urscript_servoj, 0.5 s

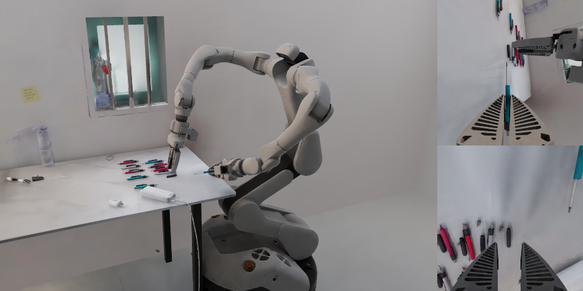R joints 35 -21 -127 -84 -15 26 48, 575 -56 49, 24 2 -97, -7 100 0, 48. L joints -21 73 145 -114 -130 6 -27, 409 46 46, 32 -86 -39, -3 -42 91, 9. Camera 975 1682 810, -32 -88 -34, -94 35 0
servoj([0.6135, -0.3648, -2.2182, -1.4697, -0.2681, 0.4573, 0.8303]) # right
rq_move(152) # right
servoj([-0.3667, 1.2805, 2.5352, -1.9906, -2.2731, 0.1027, -0.4774]) # left
rq_move(236) # left

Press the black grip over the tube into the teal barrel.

servoj([0.5993, -0.3560, -2.2207, -1.4342, -0.2776, 0.4801, 0.8143]) # right
rq_move(148) # right
rq_move(255) # left
